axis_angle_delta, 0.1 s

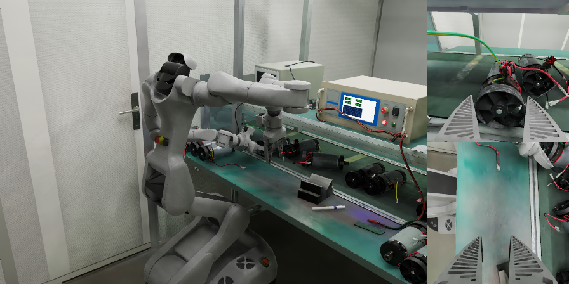R 200 -215 156, 22 13 -97, 97 -7 22, 57. L 474 87 49, 92 0 -39, 1 -100 2, 107. Base. Camera -1038 -1248 815, 61 72 -34, 76 -65 0

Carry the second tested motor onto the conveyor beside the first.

right position: 0.0 0.0 0.0; rotation: 0.31 0.89 -0.32 0.1; gripper: 5.8
left position: 0.0 0.0 0.0; rotation: -0.52 -0.76 -0.38 0.1; gripper: 8.9
base: 1.0 0.0 0.0
